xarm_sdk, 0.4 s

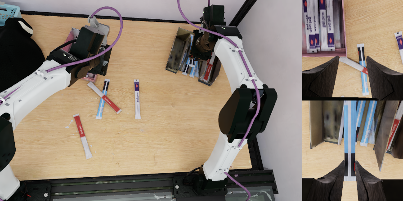R 476 -306 137, 46 -7 -88, -20 -98 -3, 17. L 429 62 141, 65 -22 -73, -30 -95 2, 48. Camera 2 0 853, 37 -16 -92, -6 -99 15
right.set_servo_cartesian([476.5, -305.8, 136.9, -178.1, -27.7, -12.5])
right.set_gripper_position(161)
left.set_servo_cartesian([428.8, 62.0, 140.6, 178.8, -43.4, -16.8])
left.set_gripper_position(453)

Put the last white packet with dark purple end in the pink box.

right.set_servo_cartesian([490.3, -325.4, 111.7, -180.2, -29.6, -22.9])
right.set_gripper_position(3)
left.set_servo_cartesian([343.4, -30.4, 107.0, 180.3, -41.7, -4.4])
left.set_gripper_position(459)
